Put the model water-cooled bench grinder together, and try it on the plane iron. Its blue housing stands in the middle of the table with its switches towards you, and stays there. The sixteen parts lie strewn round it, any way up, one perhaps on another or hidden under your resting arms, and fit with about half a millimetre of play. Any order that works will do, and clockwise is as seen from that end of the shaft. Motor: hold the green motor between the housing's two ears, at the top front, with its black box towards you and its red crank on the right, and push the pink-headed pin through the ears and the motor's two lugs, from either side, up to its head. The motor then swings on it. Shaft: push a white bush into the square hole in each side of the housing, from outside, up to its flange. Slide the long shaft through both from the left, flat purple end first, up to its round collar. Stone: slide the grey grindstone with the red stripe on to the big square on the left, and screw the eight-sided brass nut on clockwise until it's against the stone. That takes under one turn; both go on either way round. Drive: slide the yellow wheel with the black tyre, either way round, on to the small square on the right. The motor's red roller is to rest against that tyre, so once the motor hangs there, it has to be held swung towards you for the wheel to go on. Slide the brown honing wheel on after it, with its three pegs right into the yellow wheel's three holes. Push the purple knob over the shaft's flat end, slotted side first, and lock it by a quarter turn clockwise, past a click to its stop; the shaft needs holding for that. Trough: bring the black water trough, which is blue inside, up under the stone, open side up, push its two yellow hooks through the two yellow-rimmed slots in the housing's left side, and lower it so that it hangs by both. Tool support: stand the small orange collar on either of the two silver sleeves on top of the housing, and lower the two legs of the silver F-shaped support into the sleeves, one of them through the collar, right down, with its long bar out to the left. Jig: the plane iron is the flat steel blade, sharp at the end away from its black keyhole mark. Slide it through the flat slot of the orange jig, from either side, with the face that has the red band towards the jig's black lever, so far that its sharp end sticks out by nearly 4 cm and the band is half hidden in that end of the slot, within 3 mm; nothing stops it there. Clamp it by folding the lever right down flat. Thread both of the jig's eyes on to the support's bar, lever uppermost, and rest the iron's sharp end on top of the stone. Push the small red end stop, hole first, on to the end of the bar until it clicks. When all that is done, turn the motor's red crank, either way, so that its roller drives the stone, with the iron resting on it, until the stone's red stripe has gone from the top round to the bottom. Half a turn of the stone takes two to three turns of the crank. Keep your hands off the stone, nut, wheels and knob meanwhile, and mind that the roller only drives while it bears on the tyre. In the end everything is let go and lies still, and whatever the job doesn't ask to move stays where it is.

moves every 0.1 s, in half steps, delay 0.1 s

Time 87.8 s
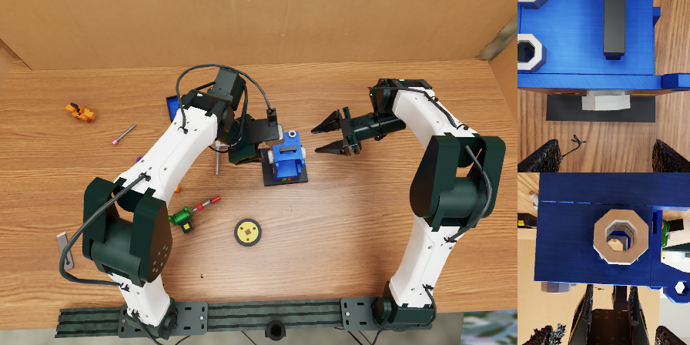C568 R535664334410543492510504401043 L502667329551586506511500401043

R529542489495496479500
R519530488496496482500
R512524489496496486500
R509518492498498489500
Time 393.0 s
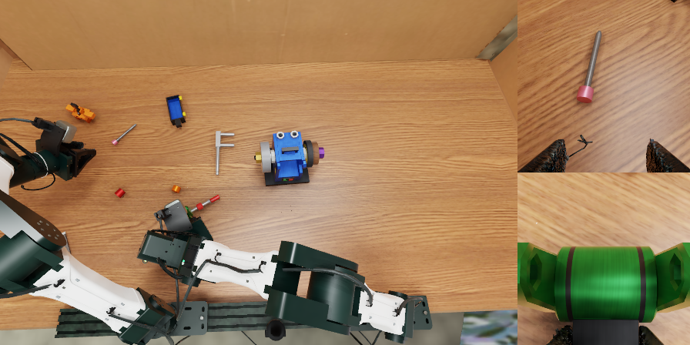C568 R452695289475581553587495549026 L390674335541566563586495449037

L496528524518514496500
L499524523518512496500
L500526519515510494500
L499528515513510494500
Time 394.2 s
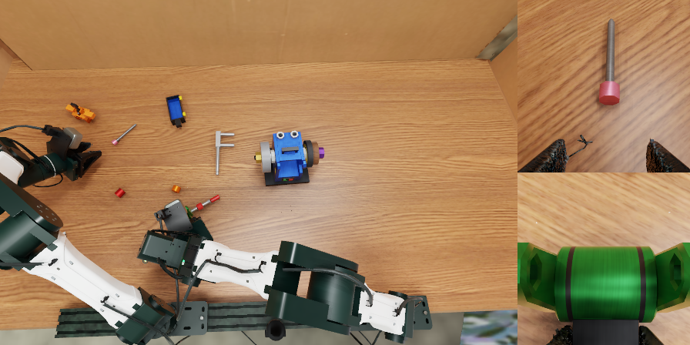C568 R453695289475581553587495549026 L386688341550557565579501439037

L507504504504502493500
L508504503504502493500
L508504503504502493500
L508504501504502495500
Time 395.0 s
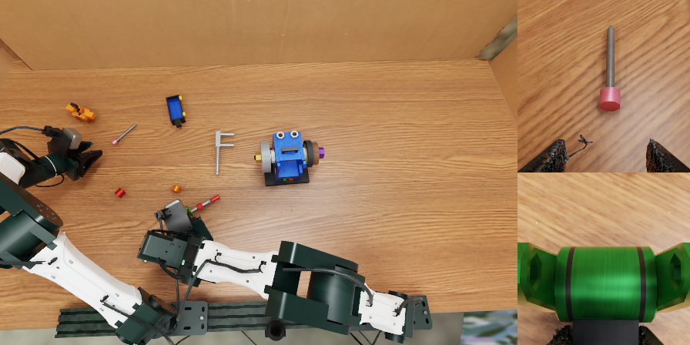C568 R453695289475581553587495549026 L386688342552554566578501438037

hold
hold
L503502499
L512510508
L523518519498502499500
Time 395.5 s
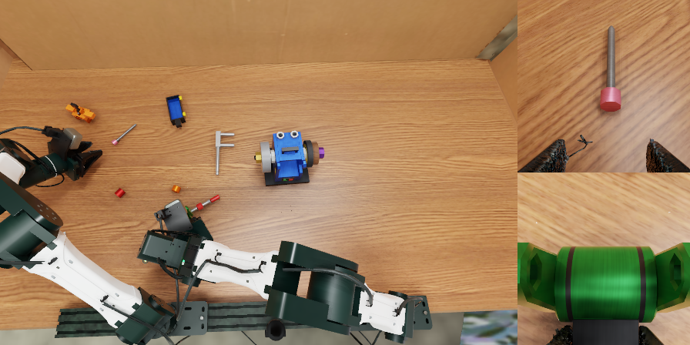C568 R453695289475581553587495549026 L386688343552554567578502438037

L535526522495502496500
L540532524492502493500
L535528516492502493500
L527526514492500493500
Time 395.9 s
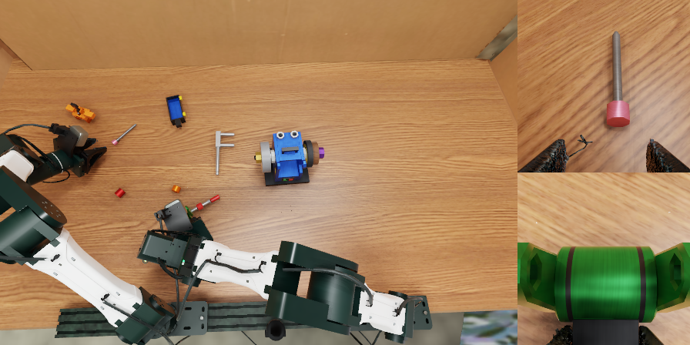C568 R453695289475581553587495549026 L388690346552553567577504437037

L521522512493498496500
L523520512493498496500
L525518508491500495500
L523520508491500495500
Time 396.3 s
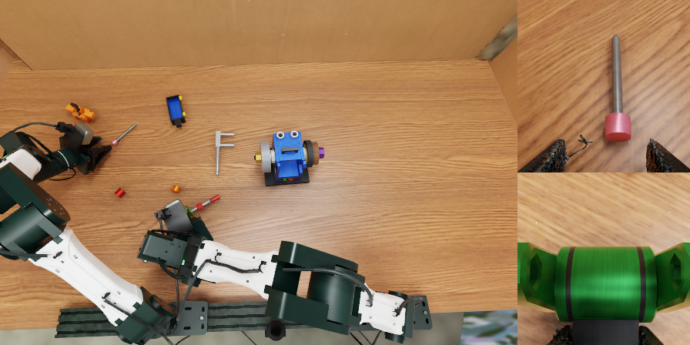C568 R453695289475581553587495549026 L390692348552553567577503437037

L520520509492500497500
L520518511494498498500
L520518511494498498500
L519518506491498497500
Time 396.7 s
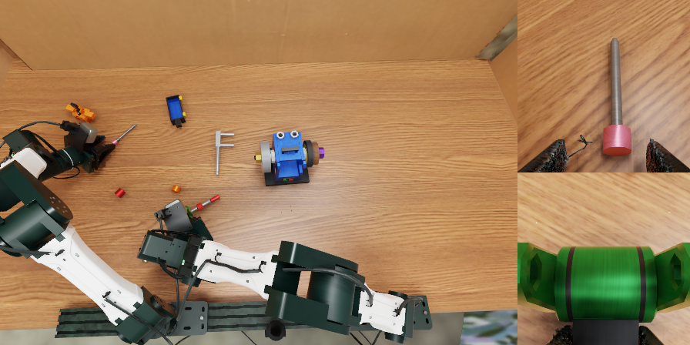C568 R453695289475581553587495549026 L392693350553552567577503437037

L516516503491500497500
L512516502492500497500
L510512501492500499500
L508508501494500500500
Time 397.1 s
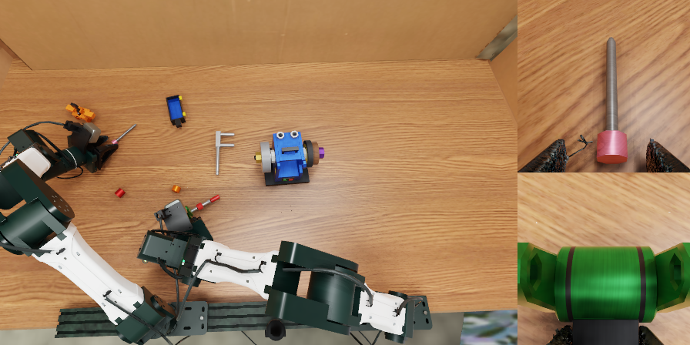C568 R453695289475581553587495549026 L393695351553552567577502437037

L508504503
L508504503
L508504503
L504502501
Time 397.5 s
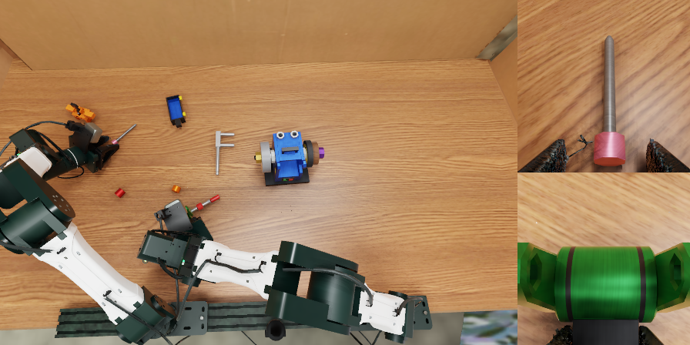C568 R453695289475581553587495549026 L394695351553553566577501437037

hold
hold
hold
hold
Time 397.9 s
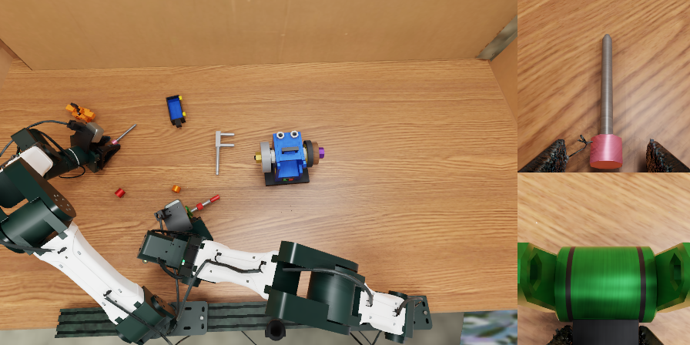C568 R453695289475581553587495549026 L394696351553554565577500437037

L499498502500500500463
L499498502500500500462
L497498501500500500487
L499498502500500500487
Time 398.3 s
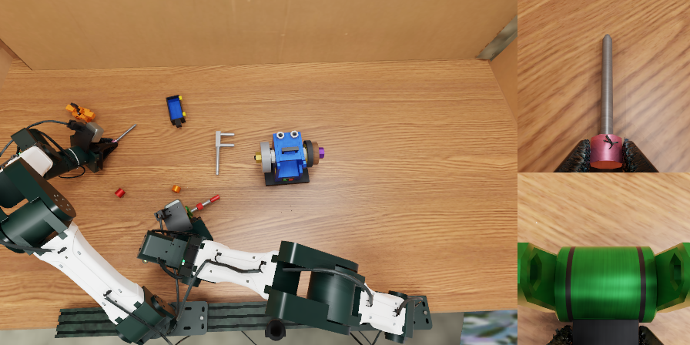C568 R453695289475581553587495549026 L394696351553554565578500437014

L497498501502500501486
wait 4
R500494500 L499492502
R500486500 L499486502
R508468501500502500490 L505468504
R515450505499504502490 L513450506505504504490
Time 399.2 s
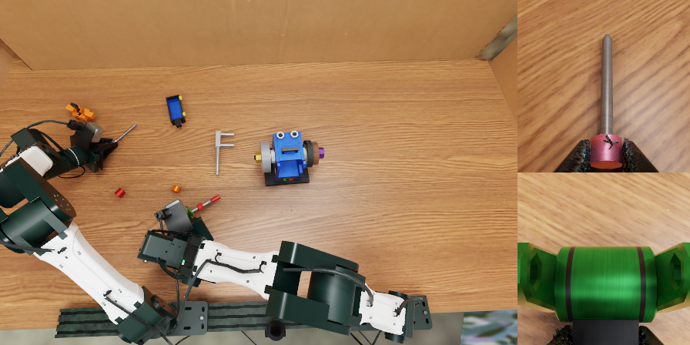C568 R453695289476582553587494549026 L394696351553554565578499437014

R538430513497510503490 L537426510510510508490
R554410521497516508490 L558402516517516512490
R562402530499522515490 L573394515522520516490
R555398536502524520490 L578402508524520517490
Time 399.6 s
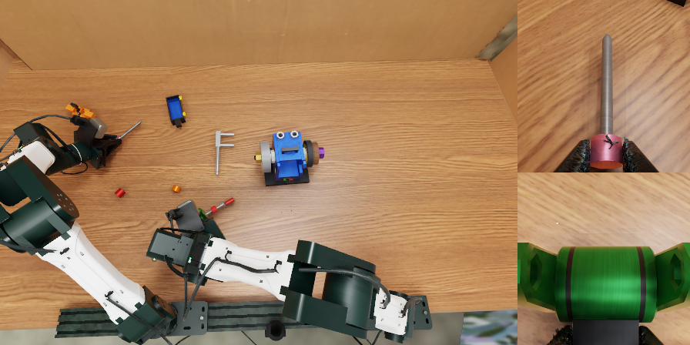C568 R464692287485587547587489548026 L400690352556554563575500433014

R555406531504524520490 L577420499523520514490
R533426526505520516490 L556442496518514510490
R537436521504520514490 L558448492520516511490
R547440518504520514490 L566446491521518512490
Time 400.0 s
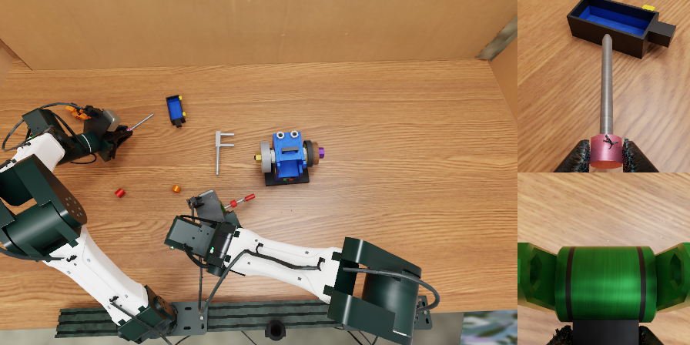C568 R476684289487588545592493540026 L411682353558553562568510427015

R564436518502522513490 L580440489525522513490
R541436523506520515490 L564444492522518510490
R540438520507520517490 L566450487522518510490
R549446512506520515490 L572456480524520510490
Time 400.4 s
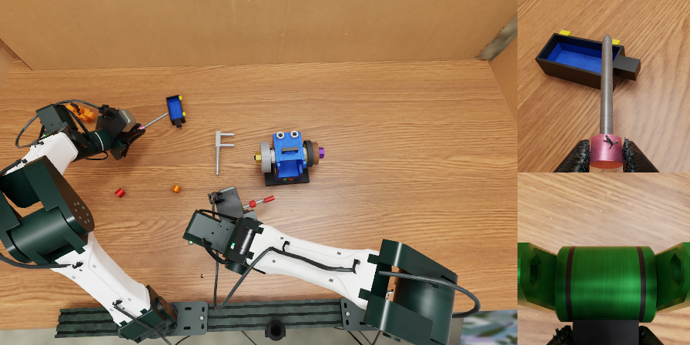C568 R487680288491590543594494533026 L421678352561552560560518423014

R567448508502522511490 L584458476526524511490
R544452515504520512490 L568458481523520508490
R540458520506520513490 L567460477523520506490
R548466521506520513490 L574464470525520507490
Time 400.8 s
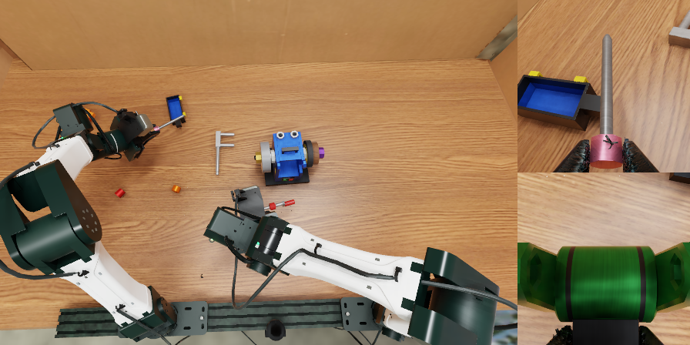C568 R498677287494591540597495525026 L432676350565550558552527419015

R565470520503522510490 L587464462526524509490
R542468521505518510490 L567464470521520505490
R533476534507514511490 L562464466523520506490
R534486543507512511490 L567468460525520507490
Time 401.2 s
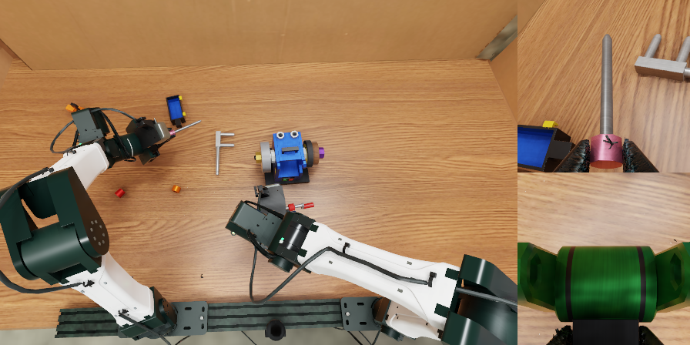C568 R509676287497593537599496517026 L443674347569547555542536417014

R547494554508514509490 L581468450527524507490
R527486545509508510490 L564470463521520505490
R516484552510502508490 L560472459522520503490
R511486561511500510490 L563474452524520504490
